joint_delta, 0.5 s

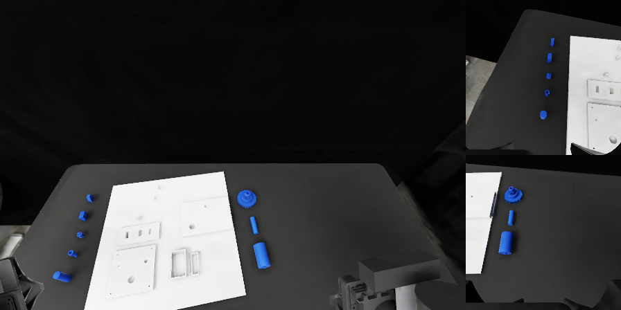R joints 12 57 53 -43 2 2, 254 -201 165, 68 11 -72, 15 -99 -1, 49. L joints 37 72 58 -35 15 16, 272 417 148, 66 18 -73, 27 -96 0, 74. Camera 217 17 621, 65 -3 -76, -2 -100 2

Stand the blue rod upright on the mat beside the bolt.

R500500500500500500499 L515463525421555561500
